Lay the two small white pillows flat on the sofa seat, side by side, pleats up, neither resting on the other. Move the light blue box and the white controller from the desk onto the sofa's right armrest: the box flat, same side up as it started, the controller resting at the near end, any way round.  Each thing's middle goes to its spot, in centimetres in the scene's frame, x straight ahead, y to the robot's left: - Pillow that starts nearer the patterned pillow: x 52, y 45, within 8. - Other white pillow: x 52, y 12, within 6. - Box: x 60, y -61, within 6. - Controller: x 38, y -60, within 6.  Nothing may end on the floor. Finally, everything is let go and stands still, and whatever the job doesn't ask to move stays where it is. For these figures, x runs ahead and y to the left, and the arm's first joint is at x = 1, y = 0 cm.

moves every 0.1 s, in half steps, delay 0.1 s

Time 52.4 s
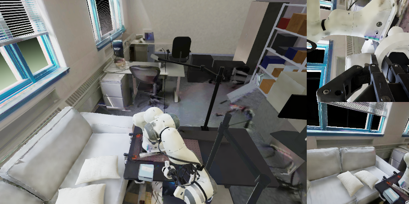C537 R519752389459521589520597487010e507661403

R273496531495522494491
R279494529492520493491
R285494527492518493491
R286494529491518494491
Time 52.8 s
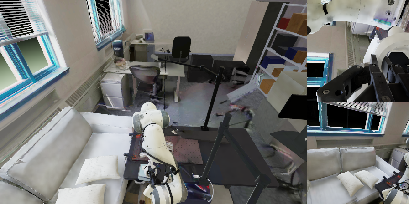C537 R485750390475520595517597484010e491653406

R288496532491516494491
R290498543491516494491
R293500554494516495491
R299504572494516495491
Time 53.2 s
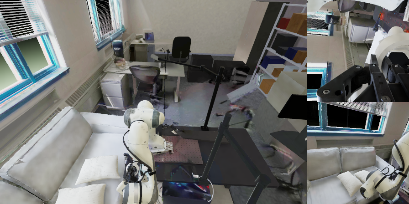C537 R453748394488523597514597479010e478651409

R304508585494514495491
R314510605494512495491
R322512622494510495491
R339514642495506494491
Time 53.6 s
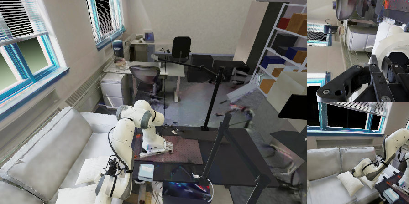C537 R423749406501524597510597476010e466650412

R351516655495504494491
R369520669495502494491e442468569
R382520679494500492491e445466574
R399524689492498493491
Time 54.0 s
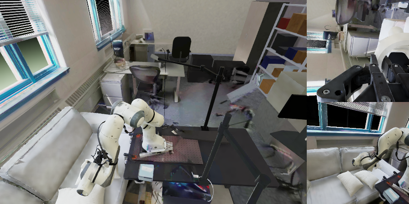C537 R400750428509524597507597475010e456649418

R410524696492496493491
R425528699492494493491
R435530699492492493491
R446538701493492490491
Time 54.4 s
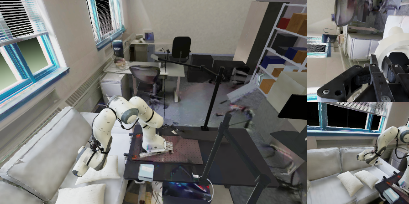C537 R385754457514524596505597475010e448647426

R455544702493494490491
R466552701493494490491
R471560700493494490491
R481570697493494490491
